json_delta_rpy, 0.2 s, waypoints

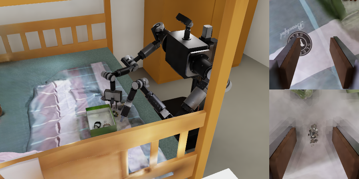R 572 -108 20, 0 0 -100, 85 -53 0, 36. L 611 261 200, 32 -9 -94, -49 -87 -8, 30. Camera 959 1473 1308, -28 -78 -56, -94 34 0

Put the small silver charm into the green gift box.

{"right": {"position": {"x": -0.9, "y": -0.1, "z": -6.0}, "rotation": {"roll": 0.1, "pitch": 0.1, "yaw": 0.0}, "grip": 0.37}, "left": {"position": {"x": 0.2, "y": -0.2, "z": 0.1}, "rotation": {"roll": -0.1, "pitch": 0.0, "yaw": 0.0}, "grip": 0.39}}
